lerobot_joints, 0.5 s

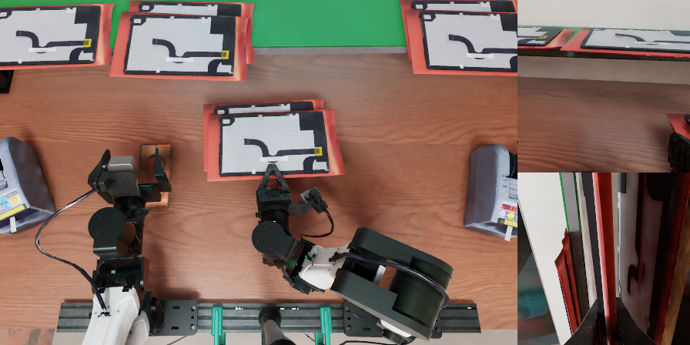R joints 63 105 28 66 59 99, 295 0 145, 99 5 -10, -10 -4 -99, 7. L joints 3 45 6 35 1 -1, 302 274 206, 99 5 -8, 5 -100 0, 92. Camera 24 29 910, 33 0 -94, 1 -100 0
{"right_j1.pos": 63.3, "right_j2.pos": 105.2, "right_j3.pos": 28.1, "right_j4.pos": 65.7, "right_j5.pos": 58.8, "right_j6.pos": 98.8, "right_grip.pos": 7, "left_j1.pos": 3.1, "left_j2.pos": 45.1, "left_j3.pos": 5.5, "left_j4.pos": 35.0, "left_j5.pos": 1.2, "left_j6.pos": -0.7, "left_grip.pos": 96}

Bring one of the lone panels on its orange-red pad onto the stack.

{"right_j1.pos": 64.4, "right_j2.pos": 109.9, "right_j3.pos": 27.9, "right_j4.pos": 71.3, "right_j5.pos": 57.9, "right_j6.pos": 98.1, "right_grip.pos": 7, "left_j1.pos": 3.1, "left_j2.pos": 45.1, "left_j3.pos": 5.5, "left_j4.pos": 35.0, "left_j5.pos": 1.2, "left_j6.pos": -0.7, "left_grip.pos": 97}
